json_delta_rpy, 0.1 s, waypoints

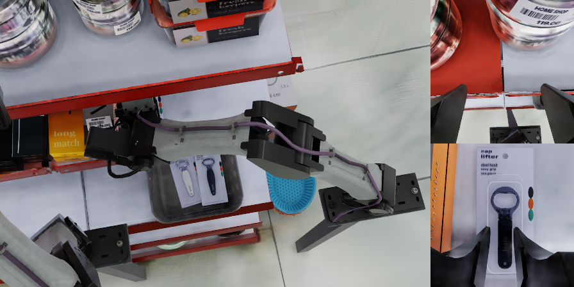R 252 135 339, 78 -4 -62, -3 -100 3, 28. L 187 349 733, 85 -1 -53, -3 -100 -2, 87. Camera -152 52 1430, 28 -5 -96, -18 -98 0

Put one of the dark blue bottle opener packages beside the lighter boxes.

{"right": {"position": {"x": -0.3, "y": -0.3, "z": -7.9}, "rotation": {"roll": -0.3, "pitch": 0.9, "yaw": -0.1}, "grip": 0.31}, "left": {"position": {"x": 0.0, "y": -0.1, "z": 0.1}}}
